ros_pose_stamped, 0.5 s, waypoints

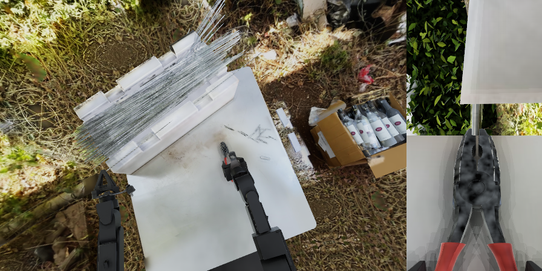R 566 -258 24, 66 2 -75, 3 -100 1, 57. L 669 246 192, 100 -9 4, 4 1 -100, 3. Camera 473 -104 1029, 24 -7 -97, -33 -94 -1
right_pose: {position: {x: 0.5658, y: -0.2578, z: 0.0240}, orientation: {x: -0.935, y: -0.017, z: -0.354, w: 0.003}}
right_gripper: {position: 0.0569}
left_pose: {position: {x: 0.6689, y: 0.2460, z: 0.1924}, orientation: {x: -0.465, y: 0.514, z: -0.527, w: 0.492}}
left_gripper: {position: 0.0030}

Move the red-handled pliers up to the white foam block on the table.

right_pose: {position: {x: 0.5725, y: -0.2598, z: 0.0391}, orientation: {x: -0.929, y: -0.017, z: -0.369, w: 0.003}}
right_gripper: {position: 0.0164}
left_pose: {position: {x: 0.6688, y: 0.2453, z: 0.1918}, orientation: {x: -0.466, y: 0.513, z: -0.528, w: 0.490}}
left_gripper: {position: 0.0000}
